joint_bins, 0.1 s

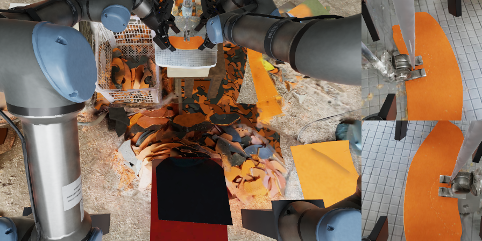R joints -68 -135 -84 -42 122 -72, 688 -100 16, -6 54 -84, 99 11 0, 87. L joints -98 -139 -74 -60 52 94, 685 -15 13, -14 -60 -79, -98 21 1, 84. Camera 74 -9 758, 35 -2 -94, -2 -100 1

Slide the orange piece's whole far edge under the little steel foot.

128 128 128 128 128 128 255 128 128 128 128 128 128 218
